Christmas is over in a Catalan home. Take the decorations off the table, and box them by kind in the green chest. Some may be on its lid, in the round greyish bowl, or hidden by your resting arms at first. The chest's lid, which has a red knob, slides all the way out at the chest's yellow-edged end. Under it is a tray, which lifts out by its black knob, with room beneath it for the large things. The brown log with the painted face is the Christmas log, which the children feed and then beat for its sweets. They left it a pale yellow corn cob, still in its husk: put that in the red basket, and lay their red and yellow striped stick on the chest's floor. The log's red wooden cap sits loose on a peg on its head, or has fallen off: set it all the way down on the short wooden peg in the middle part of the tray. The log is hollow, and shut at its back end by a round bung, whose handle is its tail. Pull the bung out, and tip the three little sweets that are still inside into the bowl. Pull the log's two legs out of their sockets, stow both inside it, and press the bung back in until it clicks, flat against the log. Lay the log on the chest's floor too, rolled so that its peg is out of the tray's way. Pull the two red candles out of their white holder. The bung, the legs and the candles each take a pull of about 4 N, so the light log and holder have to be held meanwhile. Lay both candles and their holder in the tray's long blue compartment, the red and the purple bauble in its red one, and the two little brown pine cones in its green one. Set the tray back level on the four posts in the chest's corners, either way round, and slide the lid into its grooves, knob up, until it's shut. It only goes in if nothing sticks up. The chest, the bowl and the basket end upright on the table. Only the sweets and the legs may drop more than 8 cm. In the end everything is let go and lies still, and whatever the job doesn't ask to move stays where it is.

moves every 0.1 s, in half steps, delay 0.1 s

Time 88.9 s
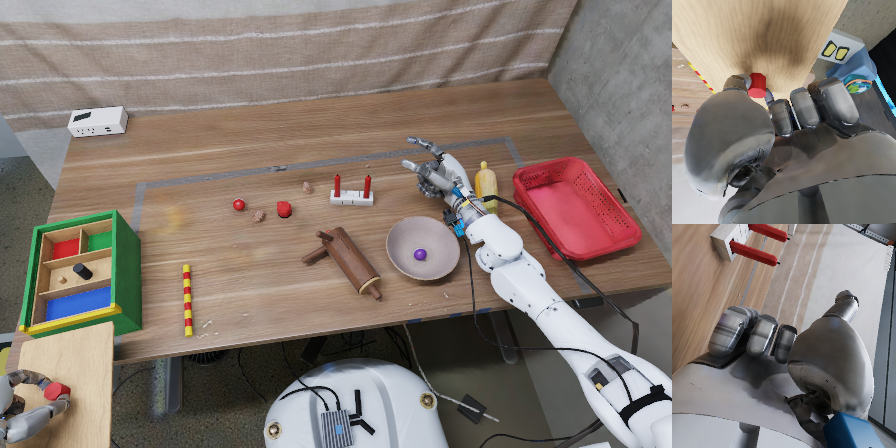C557 R541671406403493525479465409095e609654276 L389676282513597522413501548025e469652184

L501406537500494502490
L505424558504496503490
L507454571
L515478570502500500490e455510534
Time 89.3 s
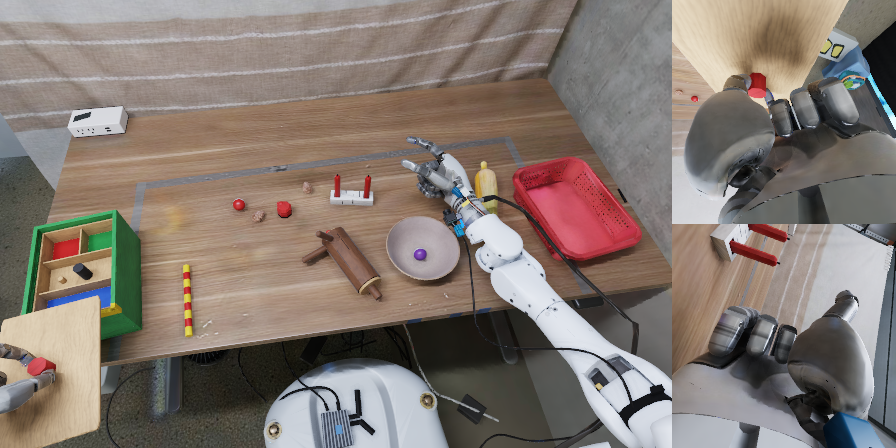C557 R541671406403493525479465409095e609654276 L389662290512597522410501544025e462655190

L517482574502500500490e451506532
L516490576
L519492581500500498490
L514496554
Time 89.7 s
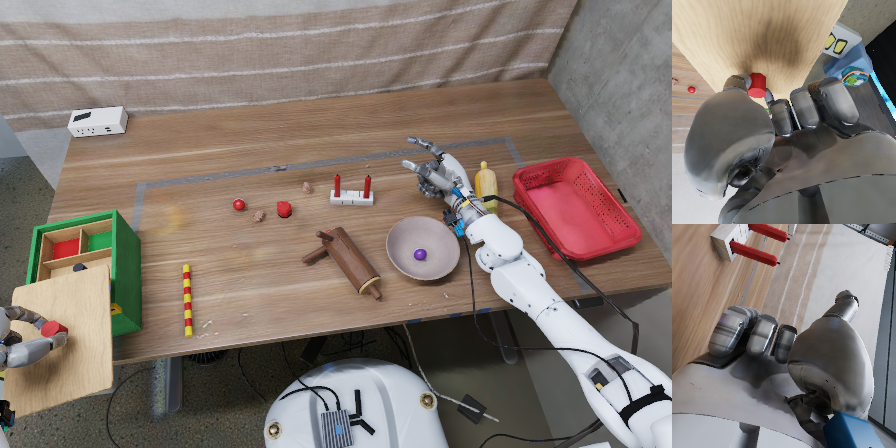C557 R541671406403493525479465409095e609654276 L391659303511597523410500543025e454657197

L516494556e463498526
L511496563500498500490e453496536
L516494576
L517498552
